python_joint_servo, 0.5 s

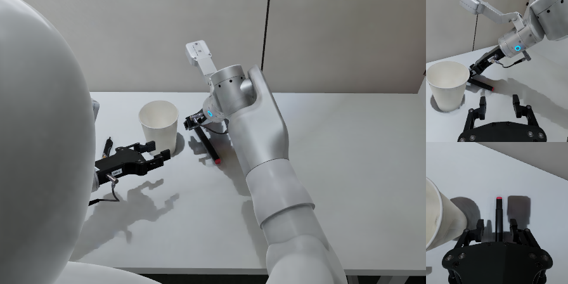R joints 52 13 -33 -61 21 66 16, 650 -109 59, 51 28 -81, 47 -88 0, 40. L joints -10 16 26 -108 -37 36 -9, 485 -35 139, 64 -73 -23, -66 -68 31, 44. Camera -111 -173 826, 67 3 -74, 5 -100 0
right.servo_j([0.910, 0.227, -0.576, -1.057, 0.375, 1.145, 0.279])
right.gripper.move(0.040)
left.servo_j([-0.176, 0.276, 0.449, -1.884, -0.643, 0.636, -0.149])
left.gripper.move(0.044)

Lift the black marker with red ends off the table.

right.servo_j([0.930, 0.201, -0.593, -0.973, 0.366, 1.098, 0.278])
right.gripper.move(0.035)
left.servo_j([-0.176, 0.270, 0.446, -1.887, -0.648, 0.648, -0.143])
left.gripper.move(0.043)
